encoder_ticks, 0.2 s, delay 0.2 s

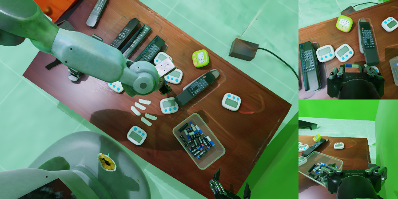R joints -88 70 47 106 11 -24 -28, 420 -320 146, 78 24 -58, 28 -96 -3, 103. L joints -1 -57 66 -88 -114 25 -50, 505 81 81, 34 -9 -94, -24 -97 0, 43. Camera 282 -40 1012, 13 13 -98, 70 -71 0
1050,2846,2587,3257,2175,1772,1727,103,2042,1403,2802,1041,752,2335,1479,43

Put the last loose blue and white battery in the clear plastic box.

1050,2846,2587,3257,2175,1772,1727,103,2039,1349,2788,1011,721,2313,1408,0
